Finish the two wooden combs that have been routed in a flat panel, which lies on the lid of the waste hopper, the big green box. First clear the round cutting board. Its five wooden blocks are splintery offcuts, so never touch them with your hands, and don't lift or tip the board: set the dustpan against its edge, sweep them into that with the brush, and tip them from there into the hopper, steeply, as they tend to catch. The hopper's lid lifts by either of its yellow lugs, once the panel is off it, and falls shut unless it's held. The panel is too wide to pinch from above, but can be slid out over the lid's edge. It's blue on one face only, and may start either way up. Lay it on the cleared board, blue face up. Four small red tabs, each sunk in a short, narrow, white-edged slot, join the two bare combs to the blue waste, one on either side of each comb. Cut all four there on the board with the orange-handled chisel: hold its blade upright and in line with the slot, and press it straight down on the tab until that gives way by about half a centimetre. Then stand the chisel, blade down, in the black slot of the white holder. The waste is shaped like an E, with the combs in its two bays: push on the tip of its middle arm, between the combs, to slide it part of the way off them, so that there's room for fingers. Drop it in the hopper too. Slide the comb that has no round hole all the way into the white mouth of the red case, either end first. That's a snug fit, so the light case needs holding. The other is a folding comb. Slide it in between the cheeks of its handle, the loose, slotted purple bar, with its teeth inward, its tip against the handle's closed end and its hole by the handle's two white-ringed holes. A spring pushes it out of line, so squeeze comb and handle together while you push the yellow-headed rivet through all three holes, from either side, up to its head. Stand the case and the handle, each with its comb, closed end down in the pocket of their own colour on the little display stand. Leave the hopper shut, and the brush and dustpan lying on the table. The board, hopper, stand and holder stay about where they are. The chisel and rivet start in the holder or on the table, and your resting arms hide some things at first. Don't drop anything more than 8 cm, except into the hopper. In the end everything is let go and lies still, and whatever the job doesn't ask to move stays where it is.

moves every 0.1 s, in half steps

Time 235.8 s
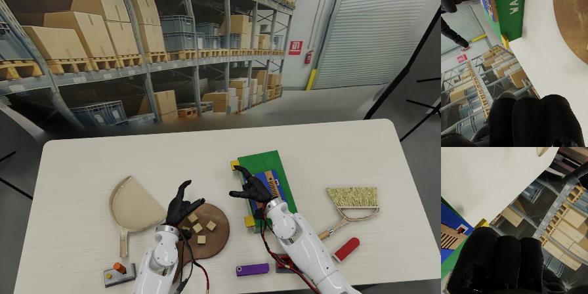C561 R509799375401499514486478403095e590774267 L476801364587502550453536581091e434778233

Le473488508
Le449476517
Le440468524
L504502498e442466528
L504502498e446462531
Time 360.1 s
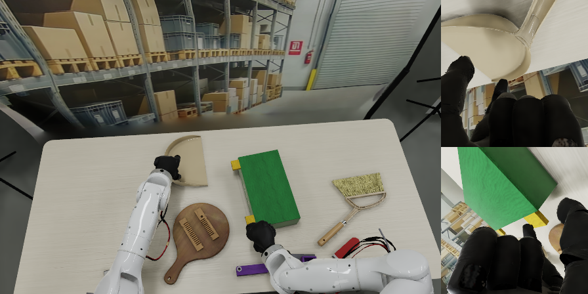C561 R533814336484596522532526409045e617737287 L452809396533593515475493596045e428758277

R512518469494504502500e514522473 L516484499493532520500
R510516471496504502500e514526467 L516488497493532518500
R510520471494508504500 L519496491493532516500
R508522470490508503500 L519498487493532514500
R508522472490506503500 L519504479495534514500
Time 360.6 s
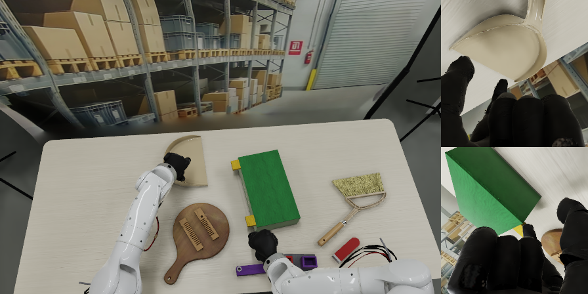C561 R534818329483597517528521407045e619741282 L458807394523597501506498600045e427752281

R508518474492506503500e508520474 L518508477495536512500
R508520472492508503500e508524470 L520514471495536510500
R508524470490510503500 L520516471497536508500
R508522472488508503500 L520524463498536506500
R506520474488508503500 L521528459498536504500
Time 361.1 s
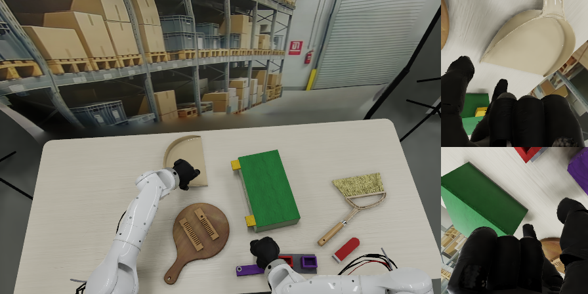C561 R536823322481598510522514403045e620745277 L465811385515598491539502592045e425750282

R506518474490508503500e506520474 L519534455498536502500
R506520472490508503500e506522470 L519538451496536500500
R508524470490508503500 L518542447496536500500
R506524472490508503500 L518542447498536500500
R505514484494506502500 L508526468498520500500e492486505
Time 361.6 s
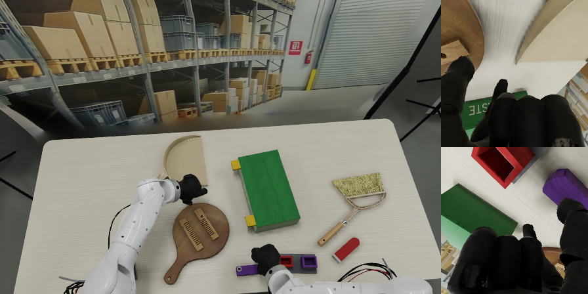C561 R537828316478598503516507402045e621749272 L471820373513598485566503575045e423750281

R505510488494504502500e503514478 L506524472498518502500e495484510
R503512486494504502500e504516472 L508524472500524502500
R507514482494506502500 L510528469498522500500
R507510488496504500500 L505516482498512500500
R505508492496504500500 L505512486498510502500
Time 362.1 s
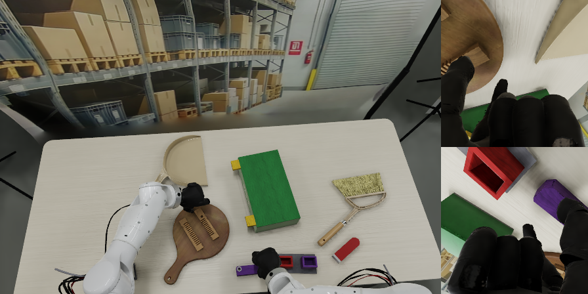C561 R537830313477597500514503401045e622751269 L473825367510598482577503563045e423748282

R505508492 L507512484500512500500e499484510
R505508492496504502500e503512478 L507512484500510500500e497482510
R502506494e504514474 L497512486500510504500
R505508492 L499510488500508502500
R507508492496502500500 L501510490498508500500
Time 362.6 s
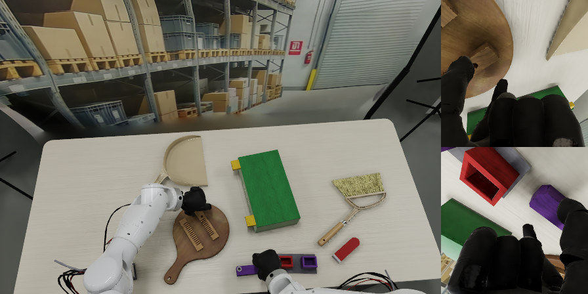C561 R537831311476597498512501401045e622753265 L475827364509598481583503556045e424746284

R504506494 L505510490498508500500
R504504496498504500500 L503508490500506500500
R502504496e501508486 L500504494
R502502498e501506486 Le498490506
Le498490506
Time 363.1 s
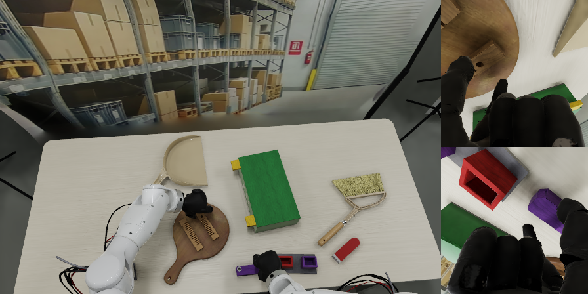C561 R537832311476597498511500401045e622754264 L476828362509598480584503553045e424745285

L496502500
hold
hold
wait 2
R500510502500498500496 L496512500500500500486
R498518504 L494522500500500500486
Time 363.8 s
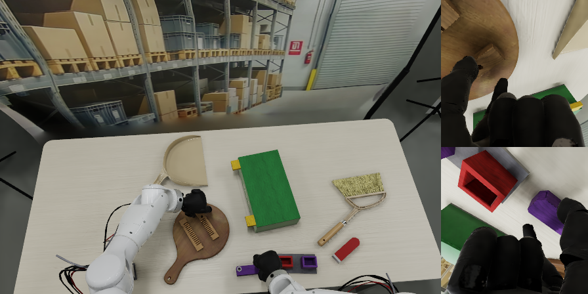C561 R538833311476597497511500401045e622754264 L475829363509598481585503553037e425745286

R498512504 L496520500500500502495
R498512502 L500516498
R498514502 L502512500
R498516500e495514482 L500514498
R496510500e497514480 L500508498
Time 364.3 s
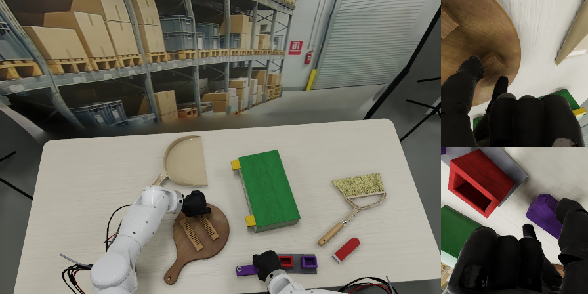C561 R538836312476597497512500401044e621756262 L475832363508598481585503553033e427746286

R498512498 L500508498e503492508
R498512498 L502510500e507492509
R498514500 L498512500
R498512500 L500510500
R498506500 L500506500
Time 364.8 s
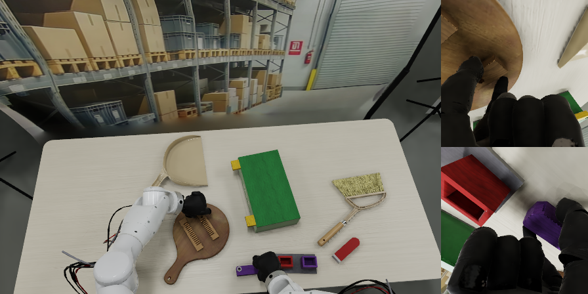C561 R538839311476597497511500401044e620758261 L475834363508598481585503553033e428745287

hold
hold
hold
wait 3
R500500500500500500460 L500502500500500500494
R500500500500500500460 L502504500500500500494
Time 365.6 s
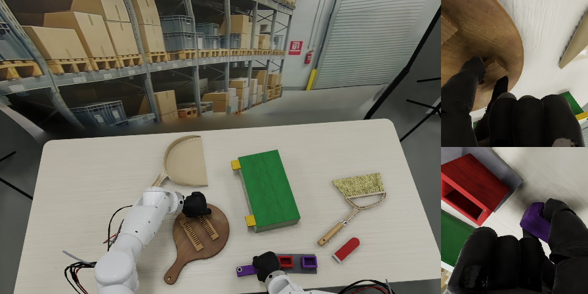C561 R537839311476597497511500401027e620758261 L475835363508598481585503553031e429745287

R500500500500500500477
R500500500500500500477
R500500500500500500477 L500502500
hold
R500486500e505500488
R500476500e507496486
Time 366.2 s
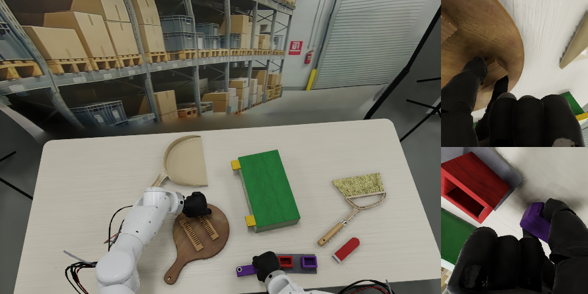C561 R537838311476597497512500401027e620758260 L475835363508598481585503553028e429745288

R502474500 Le505492508
R502478500 Le505492508
R502480500
R502482504
R504482504
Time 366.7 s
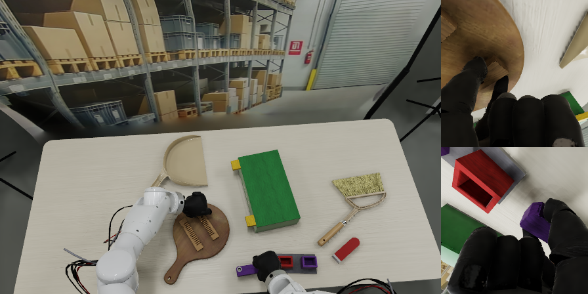C561 R537833311476597496512499401027e621757259 L475835363508598481585503553028e429745288

R504482504
R502482504
R502490504e503500490
R502494504e501502490
hold
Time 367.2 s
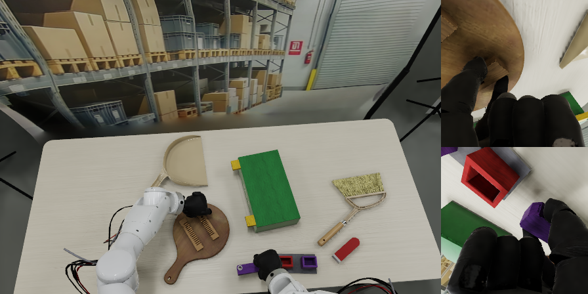C561 R537831311476597497511500401027e622756259 L475835363508598481585503553028e429744288

hold
hold
hold
L500500500500502500473
L500500500500502500473
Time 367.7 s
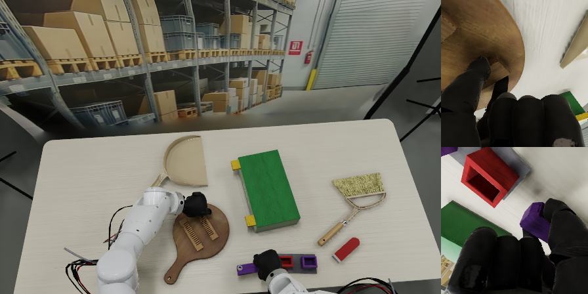C561 R537831311476597497511500401027e622756258 L475835363508598481585503553024e429744288

L500500502500500500480
L500500502500500500480
L500500502500500500480
hold
hold
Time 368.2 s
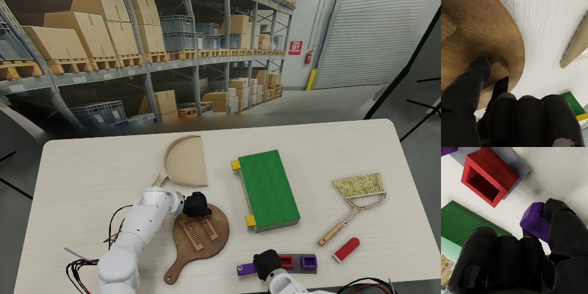C561 R537831311476597497511500401027e621756259 L475835363508598480585503553023e429744289

R489486521
R475470542502502498490
R468458558506504500490 L500478500
R466458558508502501490 L500458500
R468460558506502498490 L497442508500488498490
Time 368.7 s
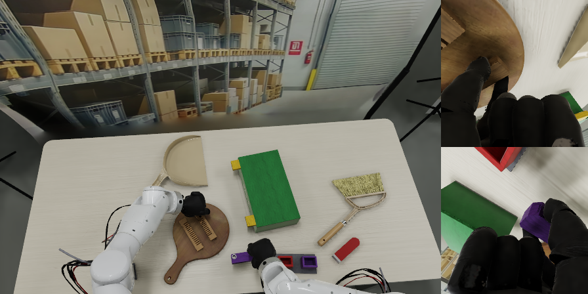C561 R531824321478597499510502400027e617759265 L474832362507598480583506555023e425743287

R468458558506504498490 L497438514500474500490
R468458560506504498490 L493454514502468500490
R466462558504502498490 L497468514502466500490
R466464560504504494490 L491480511500464500490e473494480
R468466562505506492490 L489478511500464500490
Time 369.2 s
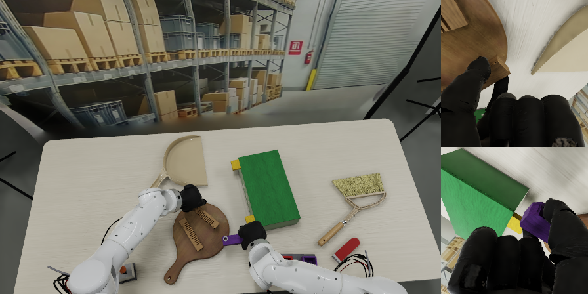C561 R524815334482598503506504400027e606761275 L469824366510598482561508578023e415740281

R464472564505506488490 L479484509500464502490
R466476566503506486490 L479486511502464498490
R464484566501506482490 L472492506502462496490
R465490568499508478490e411498550 L466496506504462496490
R466498562500508476490e407494544 L466498504504466496490
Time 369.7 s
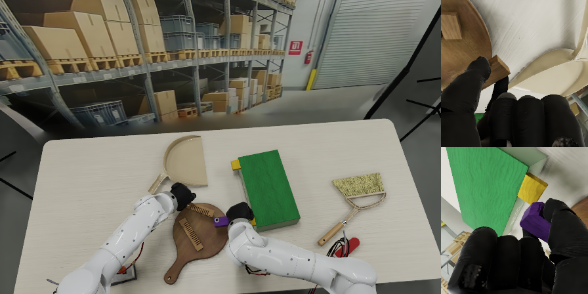C561 R516812350498600504501504400027e589761288 L460823368515598488531507595023e410741275

R471500552499508478490 L470500502504472496490
R477502543499506482490 L476500502504478496490
R488500525499504490490 L490498501502488496490
R491500519499504490490 L492496501502490496490
R491502521499504490490 L488496505502488496490
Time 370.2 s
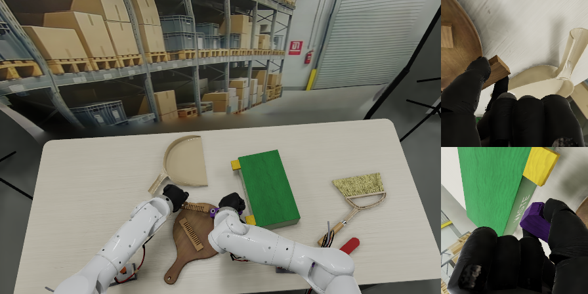C561 R512812358511599502496502400027e575759293 L454824367518598492515505599023e407742271

R489500521501502490490 L488498503502488498490
R493500518501502492490 L492496503502490498490
R493502516500502494490 L494496504502492498490
R495502516500502494490 L492496505502492498490
R495500516501502492490 L494496504502492496490
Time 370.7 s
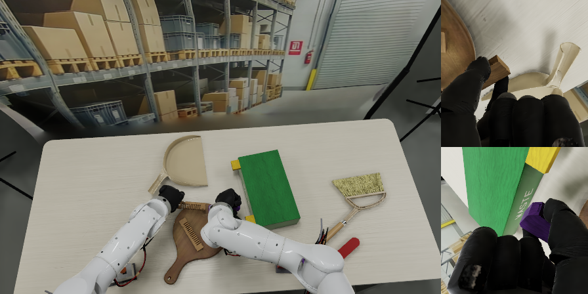C561 R510813362518598501494502400027e568757295 L451824367519598494507505600023e407742270

R493500516501502492490 L494496504502492496490
R495500510 L498494504
R500498504 L502494504
L504494506
L504494506
L504494506
L504494506
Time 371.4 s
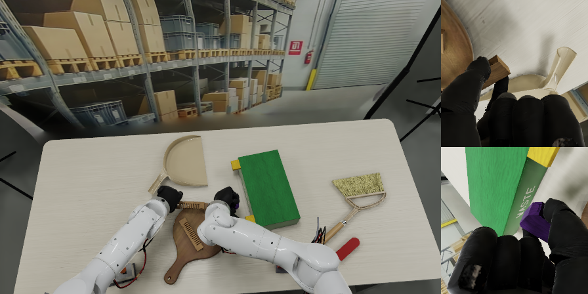C561 R509813363520598501494502400027e564756296 L450824367520598495504504600023e406742269

L502494504
L502496502
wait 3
R492502497500502500490
R484502497
R478502495500504502490
